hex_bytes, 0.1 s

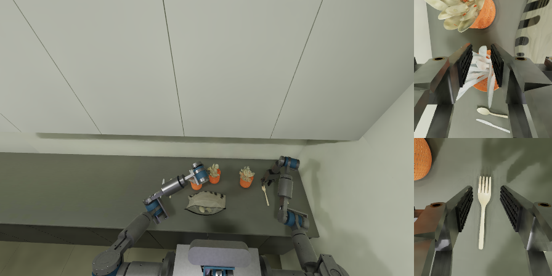R 429 1222 635, -1 100 8, 99 0 11, 37. L -36 1105 640, 7 93 36, 5 36 -93, 25. Camera 1283, -1 74 67, 100 1 0

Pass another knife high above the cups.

80080080080080080093C8027FC80C800800800B7D
